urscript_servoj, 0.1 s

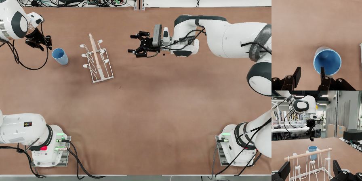R joints 48 25 -7 -115 130 124 -148, 467 75 258, 14 98 -11, 99 -14 0, 88. L joints 5 3 0 -135 -4 137 1, 501 574 163, 0 -6 -100, 13 -99 6, 44. Camera -96 42 1041, 35 0 -94, 0 -100 0
servoj([0.8350, 0.4339, -0.1226, -2.0155, 2.2669, 2.1588, -2.5875]) # right
rq_move(1) # right
servoj([0.0927, 0.0469, 0.0060, -2.3508, -0.0613, 2.3842, 0.0201]) # left
rq_move(128) # left

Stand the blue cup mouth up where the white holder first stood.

servoj([0.8358, 0.4384, -0.1232, -2.0151, 2.2773, 2.1573, -2.5925]) # right
servoj([0.1026, -0.0230, 0.0165, -2.3695, -0.0817, 2.3357, 0.0795]) # left
